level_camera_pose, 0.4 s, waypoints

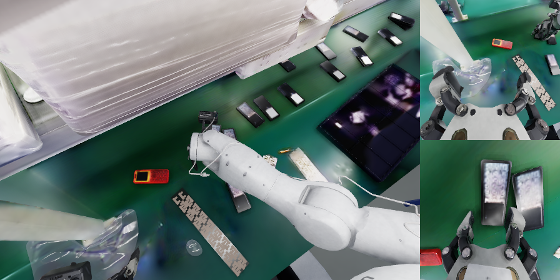R 11 755 328, 3 90 44, 100 0 -7, 72. L -227 551 -41, -21 55 81, 97 0 25, 120. Camera 768, 1 91 42, 100 -1 0
R503689332503590544600500493072 L443638240479555581597500525120

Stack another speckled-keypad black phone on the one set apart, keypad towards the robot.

R504689337504590544600500492073
